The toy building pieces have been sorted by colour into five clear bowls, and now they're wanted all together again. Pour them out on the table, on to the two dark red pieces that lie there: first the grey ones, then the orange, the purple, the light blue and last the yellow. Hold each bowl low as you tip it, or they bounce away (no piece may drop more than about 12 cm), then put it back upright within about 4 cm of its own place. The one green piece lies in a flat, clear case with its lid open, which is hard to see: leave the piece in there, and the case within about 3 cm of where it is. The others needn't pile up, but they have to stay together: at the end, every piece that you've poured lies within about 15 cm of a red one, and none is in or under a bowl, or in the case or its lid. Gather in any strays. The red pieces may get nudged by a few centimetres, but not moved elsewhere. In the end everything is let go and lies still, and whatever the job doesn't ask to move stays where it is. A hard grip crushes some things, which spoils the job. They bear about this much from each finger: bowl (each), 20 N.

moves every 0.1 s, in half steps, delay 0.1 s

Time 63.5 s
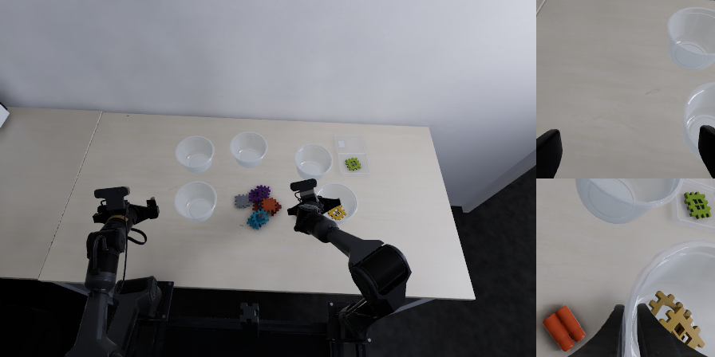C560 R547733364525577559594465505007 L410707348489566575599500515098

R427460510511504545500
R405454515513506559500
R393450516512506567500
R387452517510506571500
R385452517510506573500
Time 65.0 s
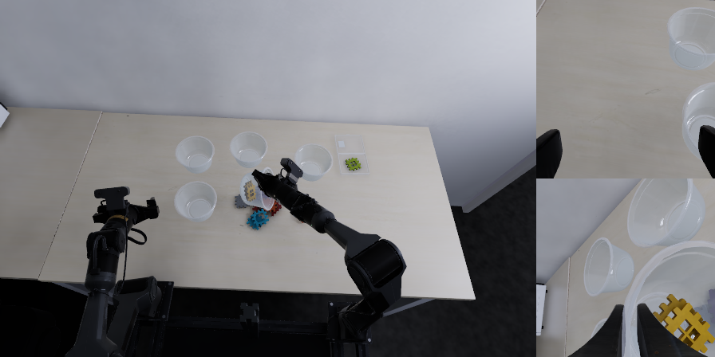C560 R498713376441542568552585493007 L410707348489566575599500515098

R493500511491502559500
R499500510492504555500
R507502507492506553500
R513504507492506551500
R519506506492506549500
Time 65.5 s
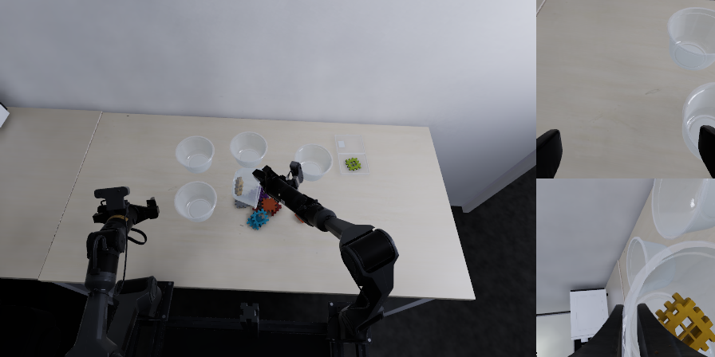C560 R498713379432523569519597487007 L410707348489566575599500515098

R521506508494508549500
R523508505494508549500
R525508505495508547500
R523506503496508539500
R518504502497506529500
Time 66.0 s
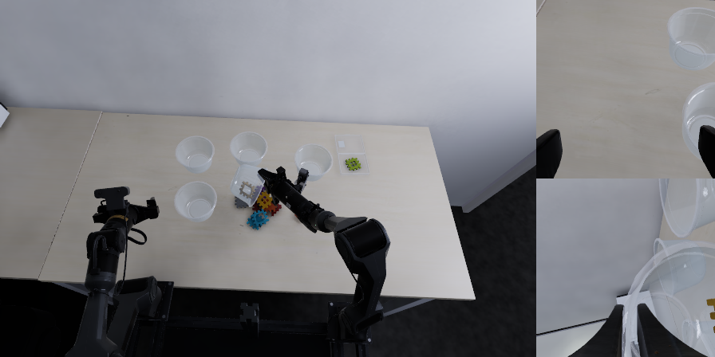C560 R502714380432505573488598482007 L410707348489566575599500515098

R512504499498504518500
R508504497497502510500
R506506497499502506500
R504506498
R504506498
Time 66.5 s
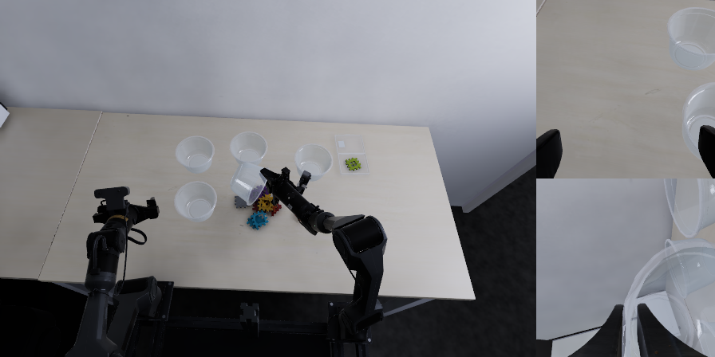C560 R503714380433501574482597482007 L410707348489566575599500515098

R502506498
R502504498
hold
hold
hold
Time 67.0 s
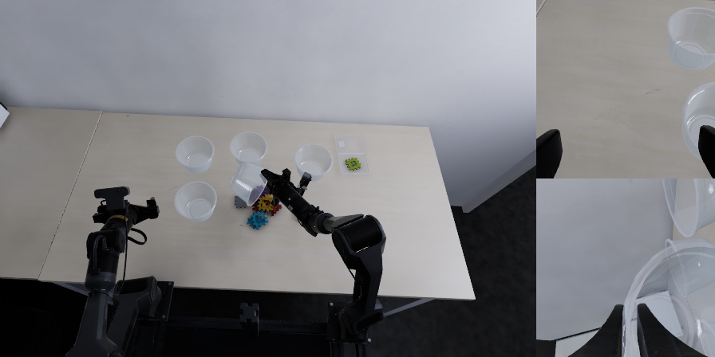C560 R503714380433500574481596482007 L410707348489566575599500515098

hold
R504498500499500492500
R508496497500500484500
R517492492502498466500
R524486485506498451500
R532484480509498437500
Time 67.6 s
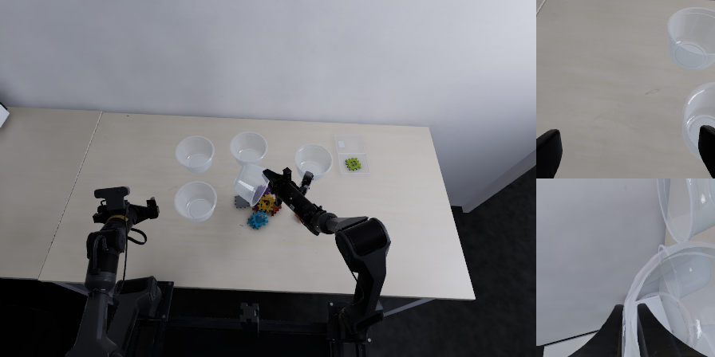C560 R506714380434509574493598482007 L410707348489566575599500515098

R538488478510498426500
R542496477509498420500
R546502477509498420500
R548502478509498420500
R546500479509498420500
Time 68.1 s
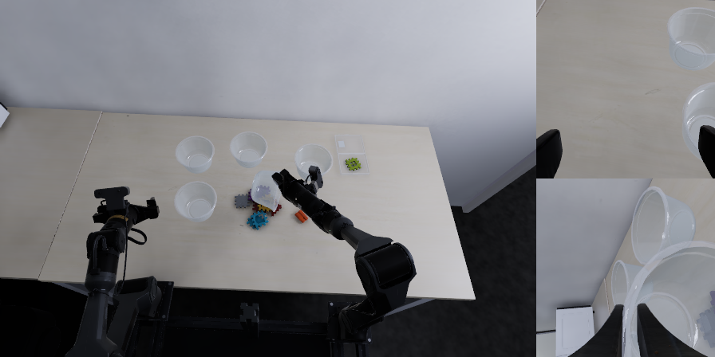C560 R514713375443535575536592485007 L410707348489566575599500515098

R546498479507496419500
R544500479503496419500
R550502480499496422500
R554506480497494422500
R558514479495490422500
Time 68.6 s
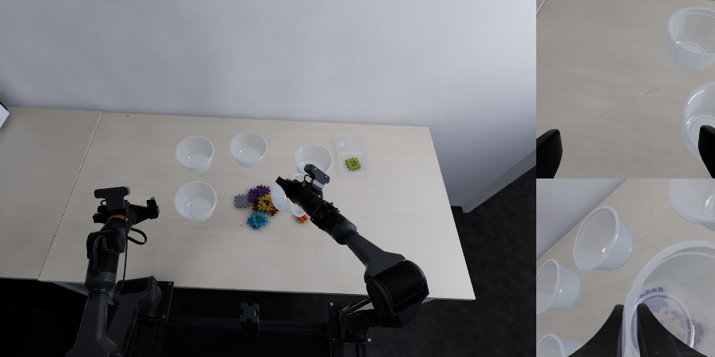C560 R524717370469562572582556486007 L410707348489566575599500515098

R562518481493488420500
R564526482491486421500
R567532484491484423500
R567542486487484423500
R569548486485482423500
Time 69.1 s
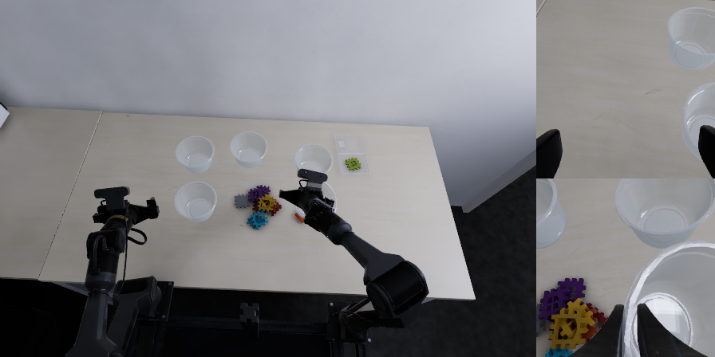C560 R536724366498576565599509493007 L410707348489566575599500515098

R567554488485484425500
R565558488486484429500
R551562492490488445500
R538560494493492460500
R522548497497496476500
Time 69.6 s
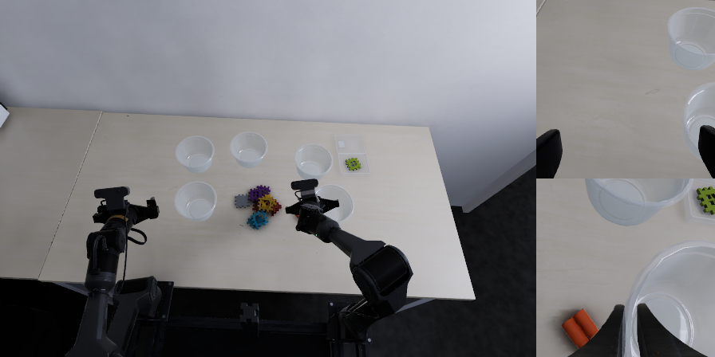C560 R546738364522578559595469505007 L410707348489566575599500515098

R514540500500498486500
R508526503503500492500
R504518504504500496500
R502508502
R502504502
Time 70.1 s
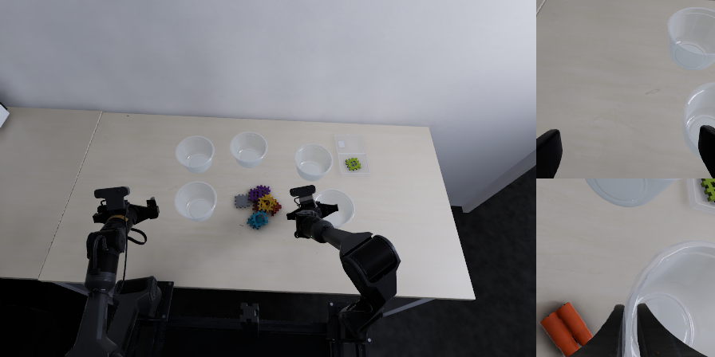C560 R548744363525577559594466506007 L410707348489566575599500515098

R504504500502500496530
R504506500499500494530
R504502500499498494517
R504498502
R504496502
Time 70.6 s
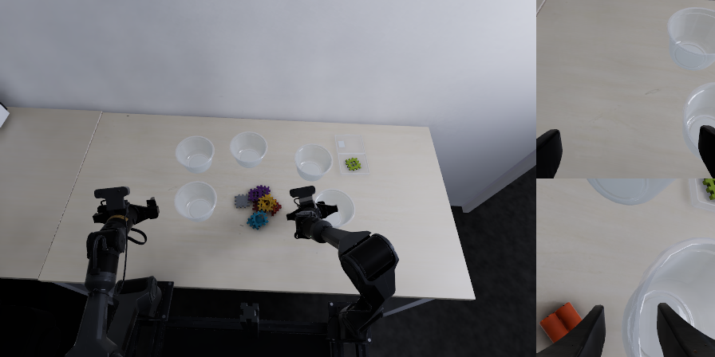C560 R548745363525577558594466506036 L410707348489566575599500515098

R502496502
R504496502
R504496502
R506498501
hold
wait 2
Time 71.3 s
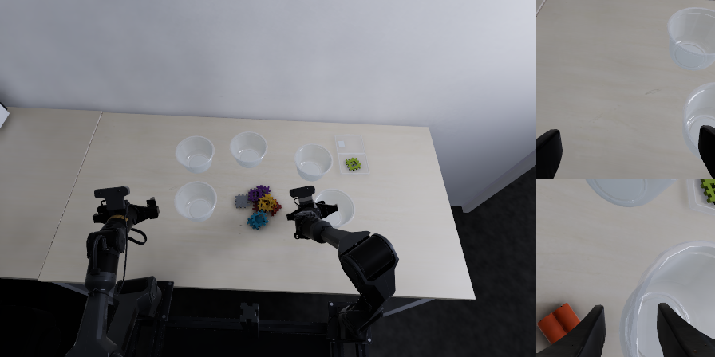C560 R548745364526576559593464506036 L410707348489566575599500515098

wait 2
R498486498
R494470499
R492436497502502504500
R490402497505504507500
R516388480506506515500
